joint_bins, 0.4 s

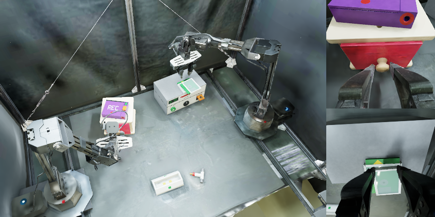R joints -51 9 1 0 80 34, 303 -213 167, 0 0 -100, 10 -100 0, 35. L joints 1 7 59 -84 -56 27, 183 188 56, 82 -30 -49, -34 -94 1, 23. Camera -480 242 1075, 56 -24 -80, -39 -92 0

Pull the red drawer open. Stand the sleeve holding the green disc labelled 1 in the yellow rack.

128 128 127 128 129 128 146 98 126 134 102 116 124 38
